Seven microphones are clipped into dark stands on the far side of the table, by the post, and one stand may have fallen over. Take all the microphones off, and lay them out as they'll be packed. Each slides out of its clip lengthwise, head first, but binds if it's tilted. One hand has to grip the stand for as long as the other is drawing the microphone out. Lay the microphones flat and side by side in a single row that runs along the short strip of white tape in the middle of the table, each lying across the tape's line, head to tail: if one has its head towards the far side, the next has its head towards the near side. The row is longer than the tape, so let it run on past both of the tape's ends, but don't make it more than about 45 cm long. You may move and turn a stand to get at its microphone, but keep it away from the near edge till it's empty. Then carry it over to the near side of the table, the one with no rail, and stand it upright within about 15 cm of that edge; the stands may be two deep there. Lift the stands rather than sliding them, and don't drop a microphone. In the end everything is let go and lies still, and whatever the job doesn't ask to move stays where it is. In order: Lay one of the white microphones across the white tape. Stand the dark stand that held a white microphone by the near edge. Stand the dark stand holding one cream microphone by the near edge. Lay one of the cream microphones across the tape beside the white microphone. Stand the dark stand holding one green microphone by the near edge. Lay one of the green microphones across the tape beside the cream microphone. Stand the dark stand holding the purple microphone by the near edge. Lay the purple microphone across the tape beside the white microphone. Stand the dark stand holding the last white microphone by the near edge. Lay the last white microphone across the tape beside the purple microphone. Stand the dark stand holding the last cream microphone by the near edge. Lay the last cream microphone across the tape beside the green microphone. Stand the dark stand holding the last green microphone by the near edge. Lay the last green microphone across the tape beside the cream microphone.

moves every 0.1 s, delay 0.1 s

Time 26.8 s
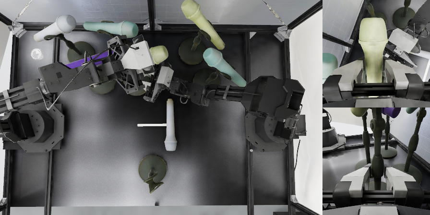C586 R475698292405515528528499596024 L489667296551577538532524408034

R502507493500498497490 L532468503501501496490
R500508489500497496490 L538462502502502494490
R499509485501497496490 L541455503502502492490
R497511480502495495490 L545451501502502491490
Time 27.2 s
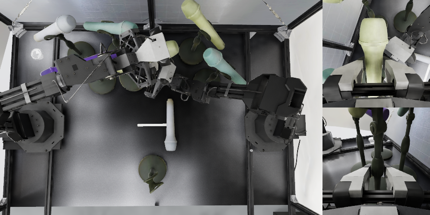C586 R476696296406513531532501595025 L497665300547580537532524408034

R496515475502494495490 L547448500503502490490
R494508470502493494490 L546450503504500488490
R493500465501492492490 L544452506506498487490
R496495451500489491490 L536449507507496483490
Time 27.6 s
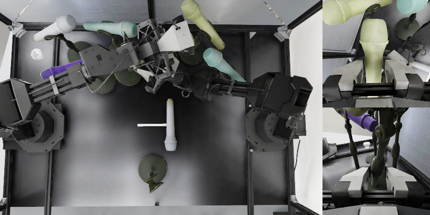C586 R478692301407510535535502594026 L508662305543582538534524409034

R499493438501487491490 L527449506508493481490
R498496436501487492490 L520452502507495482490
R498495428502486494490 L510462505506492484490
R499492422502484495490 L500471510504487487490
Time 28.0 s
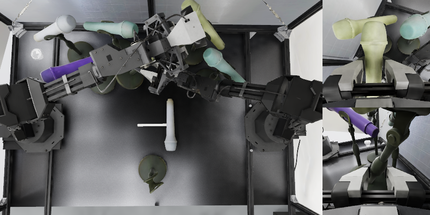C586 R482686298407516534535502594027 L515657307547576545544524414034

R495495429503485496490 L497473510505490490490
R493497438504486497490 L494476513505494493490
R495494433505485498490 L484482517503489495490
R500487423505484498490 L475486519500482496490
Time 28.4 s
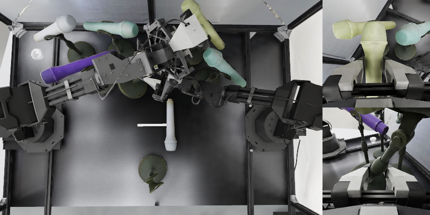C586 R484685290407520530532504595028 L517656304548573548553520417034

R497486428505485499490 L476485521501485497490
R495485441506487500490 L477484526503489499490
R499482443506487501490 L470494530502486503490
R505479434506486501490 L462503530499480505490
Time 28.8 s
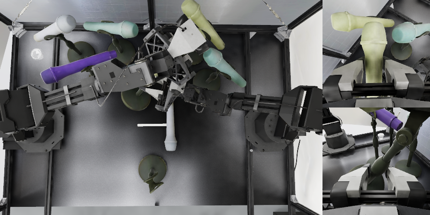C586 R486685281406523525527505596030 L516656300545574550561515422034

R503477439506486502490 L465501530500483505490
R506474439506487503470 L464509525499484507490
R509472438506487504469 L461517523497482509490
R507475450506489504469 L468510521498485506490
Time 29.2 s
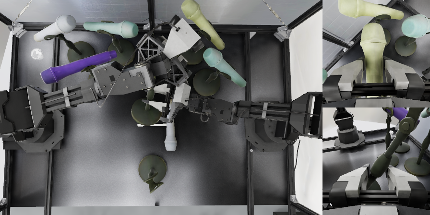C586 R489683269405525518520504598031 L510659300534579551571514431034

R509475450506489505490 L471514514497486506490
R512472447506489505490 L470521509495484506490
R517470440506487506490 L470528504493483507490
R518468438506486507490 L474531501493484506490
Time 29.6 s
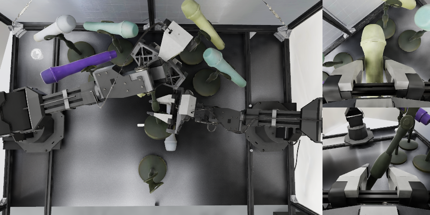C586 R493682259405527513515505599033 L505664296524584549580512441034

R520470440507487508490 L481532498493485503490
R521471440508487509490 L484533497494486502490
R522472441508486509490 L485536497494487503490
R522472441509485510490 L483538498494486504490
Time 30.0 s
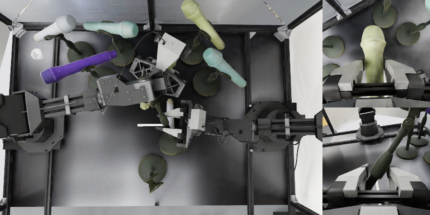C586 R500682247404528507510508599036 L504671288521588543587503451034

R522472441510484511490 L481540500494485504490
R522472440510483511490 L481542500494486505490
R522472438509482511462 L482541500495487505490
R523471435509480511462 L482541499496487505490
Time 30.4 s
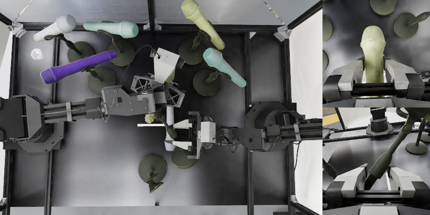C586 R508683236404528501503508600039 L504680278519591536593495463034

R522469432509479512461 L481540500496487506490
R522468429508478513490 L480541500496488507490
R520467426508478514490 L480542501497488508490
R514466437509480514490 L481534513500491509490
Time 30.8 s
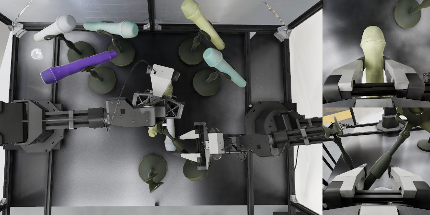C586 R514684226405529492494509599042 L504688266518594530596490473034

R514466435509479514490 L479535515500490509490
R512462429509478516490 L478541514500488510490
R510461433509479517490 L478538519500490510490
R508458427509478518490 L478540517501491511490
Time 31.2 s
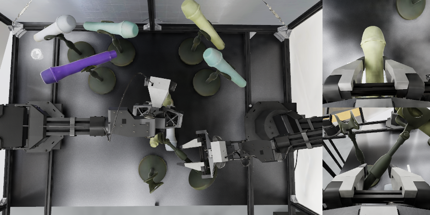C586 R516685218405529486489512599043 L503692258517595526597488480034

R507459435509480518490 L478538527502491512490
R505459440510480518490 L478534531503493512490
R505456435509479519490 L478538530502492512490
R504455438509480520490 L478536532503492512490
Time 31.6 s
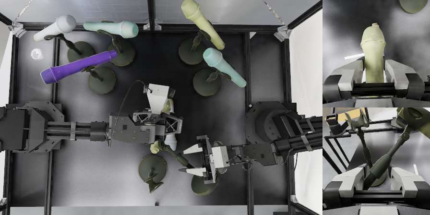C586 R517685214406529483486513598044 L503694254517596524598487483034

R505455440510480520490 L479534534503493512490
R505455444510481519490 L479532538504493512490
R505460430510479519490 L477542531503491512490
R505459431510479519490 L478541530503491512490
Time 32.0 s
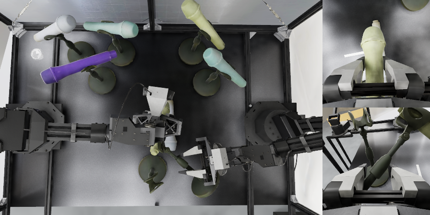C586 R517686212406529482485513598044 L502695252516596523598487484034

R506458434510479520490 L479538533503492512490
R506455441510480520490 L480533540504493512490
R506454443509481520490 L481532543504492511490
R506454443509481520490 L480531543504493511490
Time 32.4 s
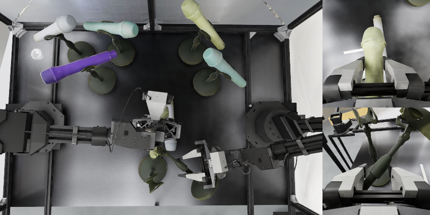C586 R517687210406529480484513598044 L502697249515596523598488485034

R507455443510481519490 L481530543504492511490
R507455443510480519490 L480531543504492511490
R507454444509481520490 L480530542504493511490
R507460430510478520490 L479540534503490512490
R507460430510478520490 L479540534503490512490
R508458433509479520490 L480537536504491511490
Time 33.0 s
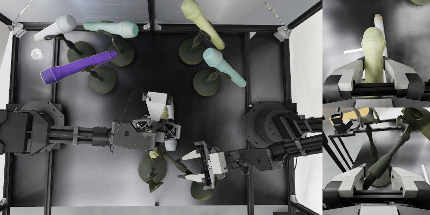C586 R516688208406529479483513598044 L501699248514596522598489486034

R508454438509479520490 L481532542504492511490
R508453440509480520490 L481530545504492511490
R508453441509480520490 L481529544504492510490
R509454442509480520490 L481529544504492510490
R509454442509480520490 L481529544504492510490
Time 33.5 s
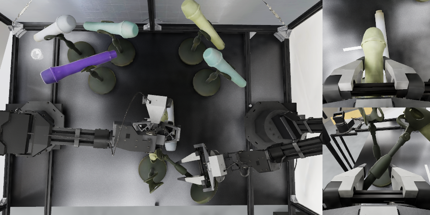C586 R516688206407528478482513597044 L501701246513597522599489486034

R509454442509480520490 L481528545504492510490
R509454442509480520490 L481528545504492511490
R509455442509480519490 L481527545505492511490
R506482468501491508468 L488514517502495505490
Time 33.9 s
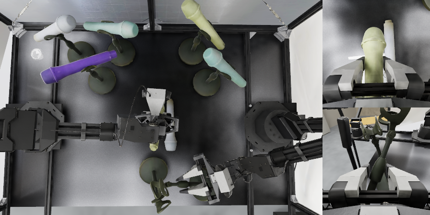C586 R519679193408517464464501593023 L498708257504597525600498494034

R496508485500498501487 L496517488
R493519478499497500487 L499525479500500500490
R495527475500496498487 L499526482
R495531481499498498490 L500526488
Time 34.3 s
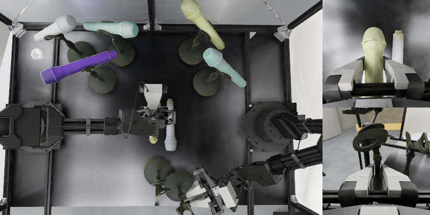C586 R519679183411512457456497590013 L496716259500596527600501498034

R495532488 L500525492
R496532498500501495490 L501517494500500500490
R497537507501502493490 L501512493
R497543513501504491490 L501512494
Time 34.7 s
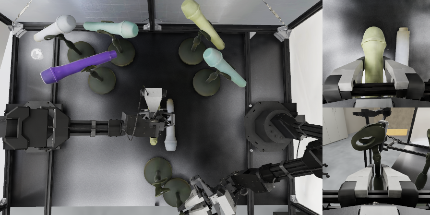C586 R519682175413506452451495587014 L495724258500596527600501498034

R497546516502505490490 L501513495
R498548519503505488490 L501512496
R498550521503506487490 L501509495
R497551523503507487490 L500508496
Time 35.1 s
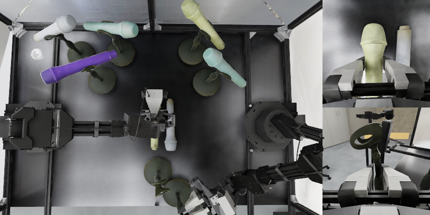C586 R520683173414503450450495586014 L496727257500596527600501498034

R496553524504507486490 L501506496499500499490
R495554527504508485490 L500505496
R495556528505508484490 L501506495
R495558529505508484490 L500506496
